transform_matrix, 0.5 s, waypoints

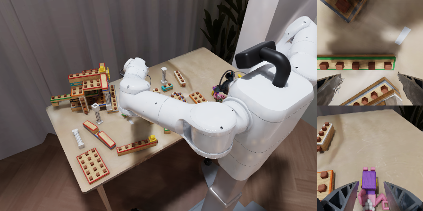R 385 -324 83, 74 -26 -62, -33 -94 0, 37. L 584 155 76, 23 11 -97, -45 89 -1, 86. Camera -238 542 957, 57 -40 -71, -58 -82 0
right matrix: 0.581 -0.335 0.742 0.385 -0.206 -0.942 -0.264 -0.324 0.787 0.001 -0.617 0.083; gripper: 0.037
left matrix: -0.864 -0.448 0.228 0.584 -0.435 0.894 0.108 0.155 -0.252 -0.006 -0.968 0.076; gripper: 0.086

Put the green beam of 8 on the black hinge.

right matrix: 0.580 -0.333 0.743 0.385 -0.205 -0.943 -0.262 -0.324 0.788 -0.001 -0.615 0.083
left matrix: -0.865 -0.448 0.226 0.589 -0.434 0.894 0.114 0.160 -0.253 0.000 -0.967 0.030; gripper: 0.087
